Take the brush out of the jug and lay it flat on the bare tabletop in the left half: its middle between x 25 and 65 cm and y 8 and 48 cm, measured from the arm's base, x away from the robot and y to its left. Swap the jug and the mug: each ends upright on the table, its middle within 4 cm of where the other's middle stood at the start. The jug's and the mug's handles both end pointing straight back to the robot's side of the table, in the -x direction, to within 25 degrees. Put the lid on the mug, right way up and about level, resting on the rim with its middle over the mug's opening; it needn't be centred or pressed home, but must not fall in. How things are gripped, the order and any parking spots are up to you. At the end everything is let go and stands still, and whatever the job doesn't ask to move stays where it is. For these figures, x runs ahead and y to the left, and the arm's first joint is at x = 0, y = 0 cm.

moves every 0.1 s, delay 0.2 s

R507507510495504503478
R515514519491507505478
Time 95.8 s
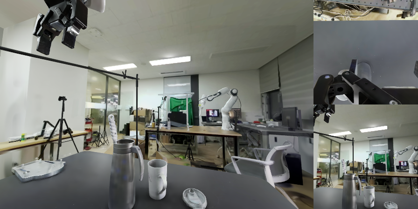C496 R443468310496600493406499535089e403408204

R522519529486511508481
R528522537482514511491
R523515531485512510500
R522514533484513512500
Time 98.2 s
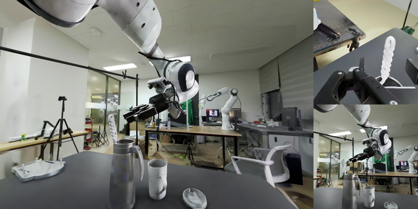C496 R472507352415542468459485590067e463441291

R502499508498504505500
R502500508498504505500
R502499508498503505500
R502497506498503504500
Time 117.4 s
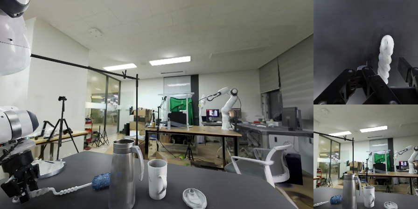C496 R381583364529595510467500594046e402429297

R502455500499493502500
R513440501498488503500
R532435503496483505500
R550437504495480506500
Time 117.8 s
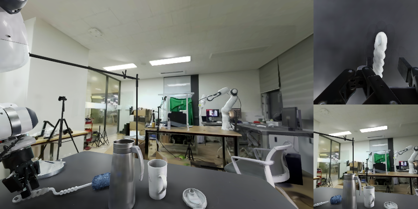C496 R380576367528595513462499593046e404426293

R560443503494478506500
R562448503494476507500
R559452501494474508500
R556453500495473508500
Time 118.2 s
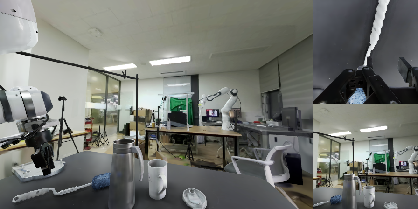C496 R393561371524596513448502585046e412418286

R554454498495473507500
R554454496496472506500
R554453492495472506500
R555453488495472505500
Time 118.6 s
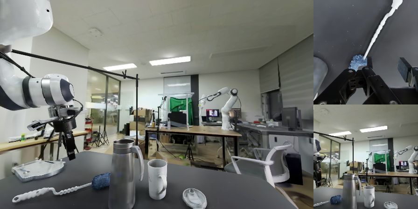C496 R412549375515598511428503570046e421412278

R556453483494472504500
R556452481494472503500
R555453477494473503500
R554452476495474503500
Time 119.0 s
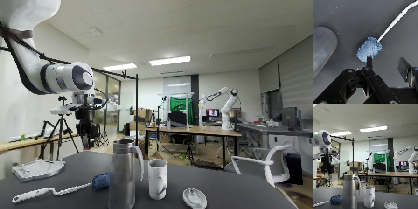C496 R430537374508599508413503548046e424407269

R548458477495477503500
R541464479496480502500
R533472482497484502500
R525478485498487502500
